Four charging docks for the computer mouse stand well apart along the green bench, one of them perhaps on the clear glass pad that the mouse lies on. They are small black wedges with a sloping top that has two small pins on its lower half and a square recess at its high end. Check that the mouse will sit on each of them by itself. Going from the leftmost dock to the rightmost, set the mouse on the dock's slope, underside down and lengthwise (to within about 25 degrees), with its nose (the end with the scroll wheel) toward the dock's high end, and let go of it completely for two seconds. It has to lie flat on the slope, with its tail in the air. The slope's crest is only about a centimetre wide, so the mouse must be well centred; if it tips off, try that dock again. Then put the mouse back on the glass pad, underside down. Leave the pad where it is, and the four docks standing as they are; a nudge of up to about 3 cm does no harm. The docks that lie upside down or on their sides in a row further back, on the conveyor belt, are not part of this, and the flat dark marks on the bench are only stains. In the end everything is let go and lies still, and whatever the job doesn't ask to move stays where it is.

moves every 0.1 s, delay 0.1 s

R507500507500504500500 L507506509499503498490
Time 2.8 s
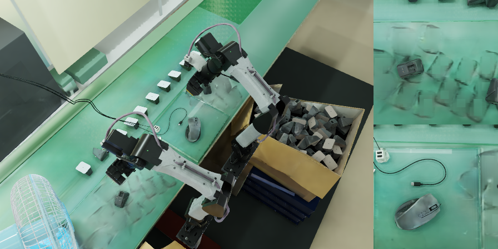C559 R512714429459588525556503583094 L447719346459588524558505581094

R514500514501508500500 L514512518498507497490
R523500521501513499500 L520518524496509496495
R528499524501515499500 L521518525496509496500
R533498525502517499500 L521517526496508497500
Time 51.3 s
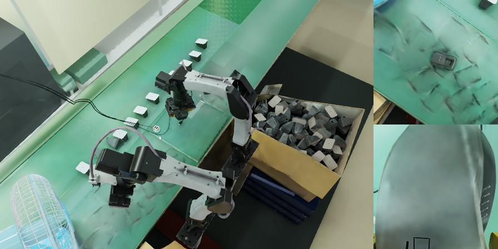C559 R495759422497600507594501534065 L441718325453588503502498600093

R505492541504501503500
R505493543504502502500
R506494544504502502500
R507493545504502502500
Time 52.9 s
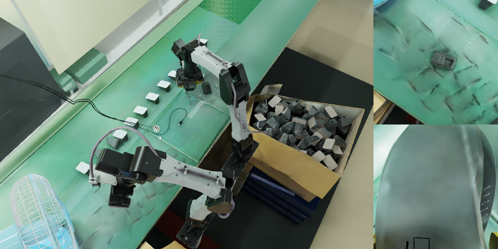C559 R505758460495599513598502521065 L441718325453588503502498600093

R504495515502501500500
R504495515
R504494514
R504494511
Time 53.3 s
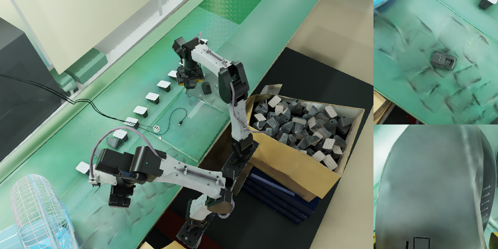C559 R505758463495599513598502519065 L441718325453588503502498600093

R503494509
R502495507
R501495507
R502495507
R502495507
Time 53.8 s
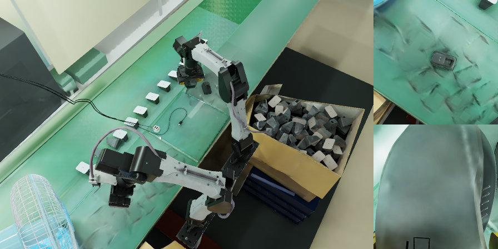C559 R506758464495599513598502520065 L441718325453588503502498600093

R502496506
R501498503
hold
hold
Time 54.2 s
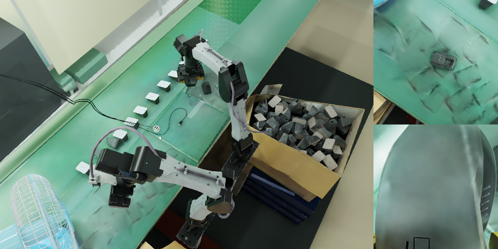C559 R506757465495599514598502520065 L441718325453588503502498600093

hold
R512502503499501500500
R524505506498500500500
R536509507496500500500
R542513503493499499500
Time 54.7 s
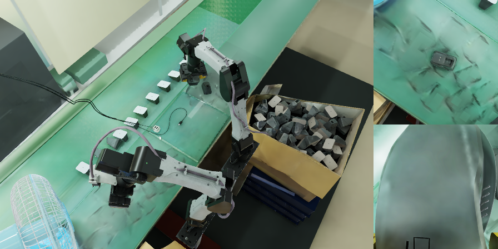C559 R513758469497599513598501518065 L441718325453588503502498600093

R535512499493498501500
R529513498494497502500
R523515495494496502500
R518515495494497503500
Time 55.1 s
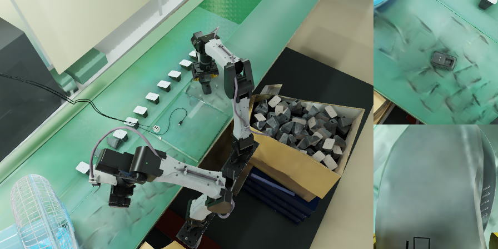C559 R524761471499600509599500517065 L441718325453588503502498600093

R510511495496497503500
R504514494497498503500
R500517493497498503500
R499518492497498503500
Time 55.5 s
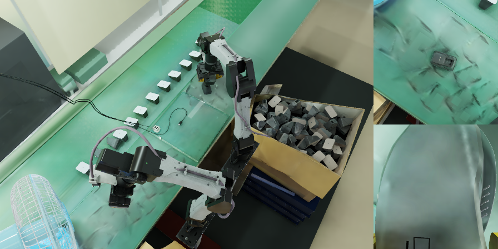C559 R529764472499600507598500518065 L441718325453588503502498600093

R500516492497499503500
R500513492496499503500
R499513492497500503500
R497514493497500503500
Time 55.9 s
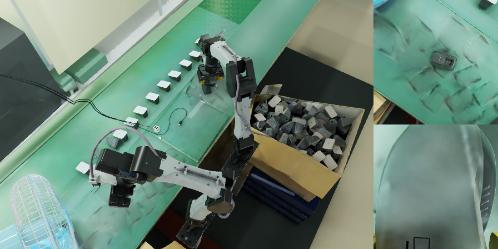C559 R530767473498600507598500519065 L441718325453588503502498600093

R497516491497500503500
R497516491496500502500
R497514491496500502500
R497511491496500502500
